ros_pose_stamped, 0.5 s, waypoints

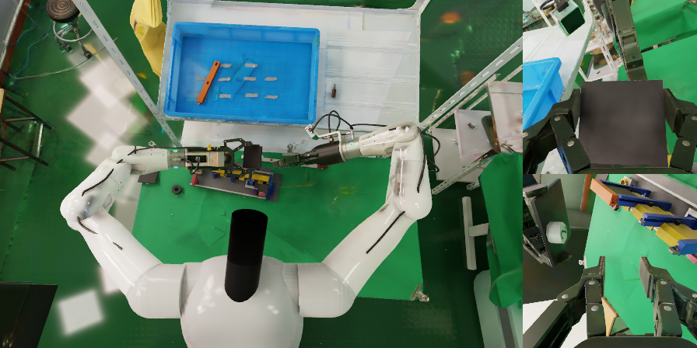R 402 -114 304, 1 82 -57, 21 -55 -81, 34. L 414 -40 349, 9 -97 -21, -93 -1 -38, 77. Camera 40 -42 1347, 30 -1 -95, -1 -100 1
right_pose: {position: {x: 0.4025, y: -0.1140, z: 0.3042}, orientation: {x: -0.880, y: -0.092, z: -0.052, w: 0.463}}
right_gripper: {position: 0.0342}
left_pose: {position: {x: 0.4144, y: -0.0396, z: 0.3488}, orientation: {x: 0.460, y: -0.625, z: 0.541, w: 0.324}}
left_gripper: {position: 0.0767}

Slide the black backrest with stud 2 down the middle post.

right_pose: {position: {x: 0.3978, y: -0.0936, z: 0.3315}, orientation: {x: -0.892, y: -0.120, z: -0.042, w: 0.433}}
right_gripper: {position: 0.0340}
left_pose: {position: {x: 0.4036, y: -0.0364, z: 0.3280}, orientation: {x: 0.445, y: -0.650, z: 0.522, w: 0.326}}
left_gripper: {position: 0.0361}
